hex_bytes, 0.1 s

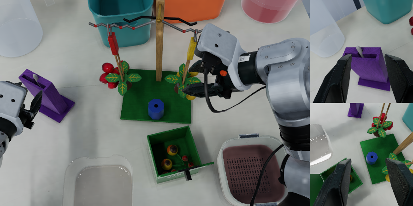R 65 420 261, -72 66 24, 32 0 95, 42. L -265 501 285, 11 36 93, 91 35 -24, 40. Camera 682, 0 89 45, 100 0 0

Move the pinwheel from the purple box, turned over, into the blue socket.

8017EE80087082D8CB8A57E17C97FD7E880C7127E8
